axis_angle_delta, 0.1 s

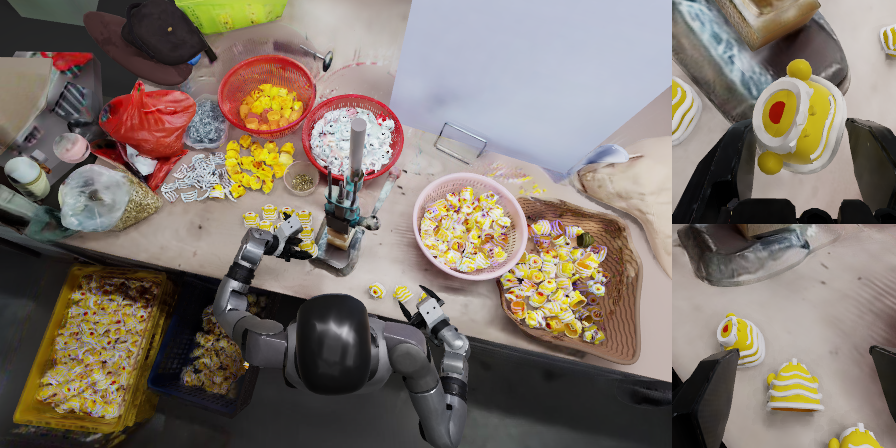R 128 -208 118, 76 44 -48, 55 -83 12, 65. L 272 72 91, 2 -74 -67, -85 -37 38, 43. Camera -37 6 1113, 35 -2 -94, -3 -100 1

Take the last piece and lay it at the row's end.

right position: 0.7 2.9 0.3; rotation: 0.10 -0.49 0.87 5.8; gripper: 6.6
left position: -1.0 -1.6 0.7; rotation: -0.75 0.56 0.34 8.8; gripper: 0.0
